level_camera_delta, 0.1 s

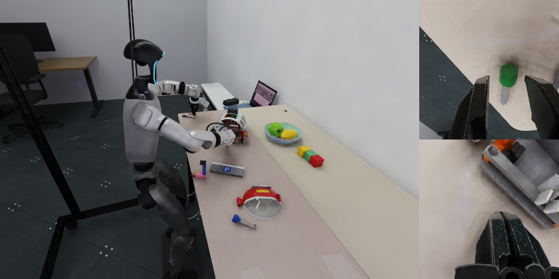R 80 564 871, 1 70 71, 86 -36 35, 0. L -90 560 1235, -4 96 28, -38 25 -89, 30. Camera 587, 0 53 85, 100 0 0

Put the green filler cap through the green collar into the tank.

R500500500500500500500 L499508502499499500499
